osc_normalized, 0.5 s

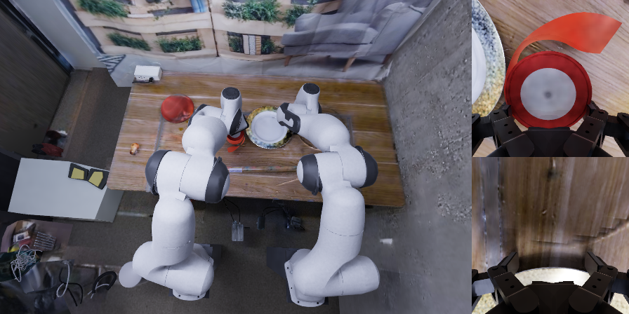R 693 -226 11, -1 1 -100, -99 -10 1, 85. L 622 99 65, 0 0 -100, -52 86 0, 77. Camera 76 54 1163, 35 2 -94, 4 -100 -1

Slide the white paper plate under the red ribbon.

[-0.043, 0.386, -0.002, 0.000, 0.000, 0.000, -0.99, -0.002, 0.003, 0.006, 0.000, 0.000, 0.000, 0.13]
